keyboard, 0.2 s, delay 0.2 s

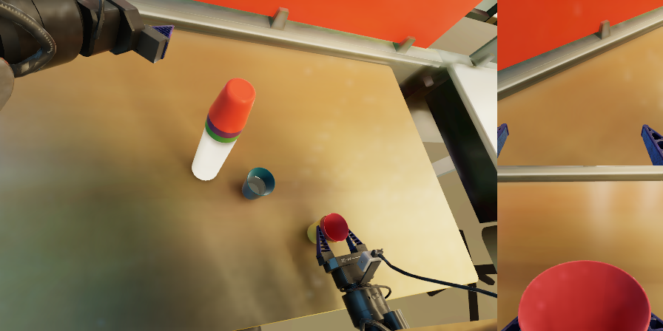R 446 633 155, -20 18 96, 98 -1 21, 73. L -63 303 367, 42 38 83, 89 0 -45, 102. Camera 716, 29 86 41, 95 -32 0

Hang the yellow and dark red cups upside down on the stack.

R> r18 x41
